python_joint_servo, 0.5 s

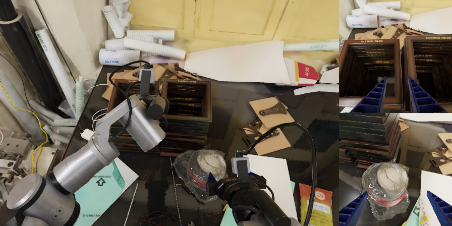R joints -11 -7 -7 -138 -15 87 -93, 439 -216 196, 80 14 -59, 15 -99 -3, 103. L joints -80 23 -41 -67 24 74 39, 653 26 286, 79 -4 -61, -5 -100 0, 39. Camera 117 -40 957, 58 1 -81, 2 -100 0
right.servo_j([-0.187, -0.114, -0.131, -2.404, -0.268, 1.519, -1.623])
right.gripper.move(0.103)
left.servo_j([-1.403, 0.403, -0.720, -1.175, 0.420, 1.283, 0.688])
left.gripper.move(0.039)

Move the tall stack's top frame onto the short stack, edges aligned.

left.servo_j([-1.441, 0.344, -0.732, -1.121, 0.406, 1.283, 0.673])
left.gripper.move(0.040)
